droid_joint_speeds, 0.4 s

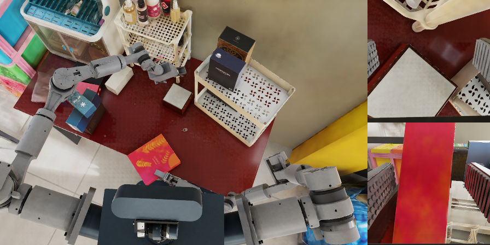R joints -75 100 -9 -52 72 -50 -127, 169 68 26, 42 88 -20, 8 19 98, 64. L joints 5 89 8 -42 85 -42 105, 601 22 124, 33 -25 -91, 24 -91 34, 80. Camera -40 -48 1334, 33 1 -94, 4 -100 0

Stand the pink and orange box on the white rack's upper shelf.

[0.00, 0.04, 0.06, 0.06, -0.06, 0.05, 0.05, 0.17, 0.00, 0.00, 0.00, 0.00, 0.00, 0.00, 0.00, 0.00]
